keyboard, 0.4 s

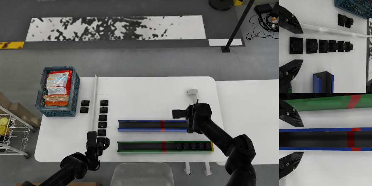R 287 1314 425, 0 100 0, 2 0 100, 72. L -261 1320 340, -1 79 61, 100 0 1, 74. Camera 1362, -1 90 45, 100 1 0

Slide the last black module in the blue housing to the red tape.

R> d49 r13 s1 x1 L> d15 r33 w7 e5 z20
